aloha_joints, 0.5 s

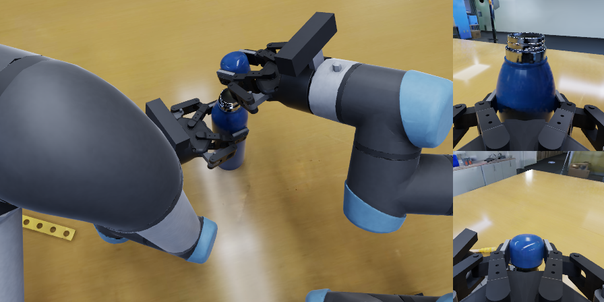R joints -198 -108 148 -181 -43 -31, 443 -65 304, 73 53 -43, 59 -81 0, 41. L joints -214 -51 134 -246 -125 10, 441 -54 158, 33 -91 -24, -94 -34 0, 65. Camera 75 53 772, 44 -12 -89, -26 -97 0
[-3.735, -0.891, 2.346, -4.297, -2.179, 0.178, 0.77, -3.460, -1.880, 2.586, -3.162, -0.747, -0.545, 0.48]

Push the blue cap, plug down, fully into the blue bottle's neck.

[-3.735, -0.891, 2.346, -4.297, -2.179, 0.178, 0.30, -3.393, -1.792, 2.595, -3.306, -0.802, -0.476, 0.01]
